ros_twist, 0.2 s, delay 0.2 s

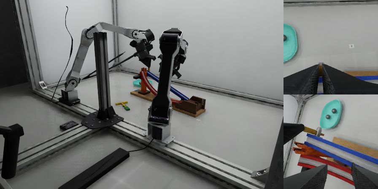R 417 -24 169, 20 73 -65, 26 -68 -68, 32. L 461 107 183, 53 -3 -85, -8 -100 -1, 6. Camera -594 -693 500, 72 59 -36, 63 -78 0

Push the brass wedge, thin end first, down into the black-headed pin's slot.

right_twist: {linear: {x: 0.000, y: 0.000, z: 0.000}, angular: {x: 0.00, y: 0.00, z: 0.00}}
right_gripper: {position: 0.032}
left_twist: {linear: {x: -0.002, y: 0.001, z: -0.002}, angular: {x: 0.00, y: 0.00, z: 0.00}}
left_gripper: {position: 0.000}
